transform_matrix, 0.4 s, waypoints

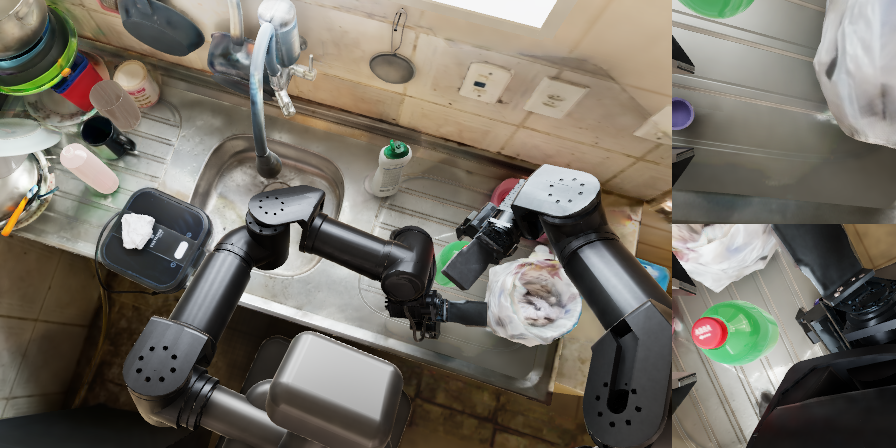R 418 -154 275, -1 2 -100, 36 93 2, 53. L 294 -157 49, 10 -34 -94, -97 -26 -1, 51. Camera 124 5 1201, 24 10 -96, 38 -93 -1
right matrix: -0.935 0.356 -0.012 0.418 0.355 0.934 0.021 -0.154 0.018 0.015 -1.000 0.275; gripper: 0.053
left matrix: 0.236 -0.967 0.099 0.294 -0.906 -0.256 -0.337 -0.157 0.352 -0.010 -0.936 0.049; gripper: 0.051

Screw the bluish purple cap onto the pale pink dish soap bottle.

right matrix: -0.935 0.355 -0.013 0.418 0.355 0.935 0.021 -0.154 0.019 0.015 -1.000 0.276
left matrix: 0.238 -0.967 0.092 0.292 -0.908 -0.255 -0.333 -0.155 0.346 -0.004 -0.938 0.028
